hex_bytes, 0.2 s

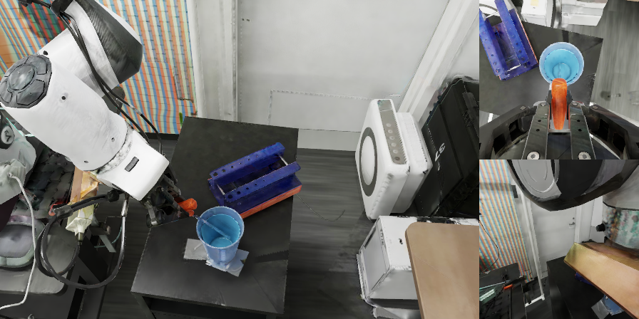R -104 612 348, 38 92 6, 9 3 -100, 19. Camera 821, 0 80 60, 100 0 0

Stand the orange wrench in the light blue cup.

7DB7FE8467FA8027FBFF2
